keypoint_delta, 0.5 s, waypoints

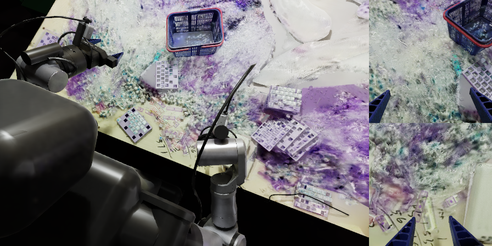R 113 816 108, 7 96 28, 97 0 -25, 44. L -279 705 453, 44 57 69, 85 -2 -52, 103. Camera 925, 0 98 22, 100 0 0

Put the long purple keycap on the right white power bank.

R501520481500507469483507473
